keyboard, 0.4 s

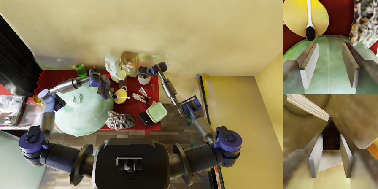R 30 1207 837, -21 84 51, -94 -31 13, 20. L -232 1118 562, 14 99 -2, -4 -1 -100, 30. Camera 1332, 1 89 46, 100 -1 0

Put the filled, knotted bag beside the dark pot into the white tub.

R> z28
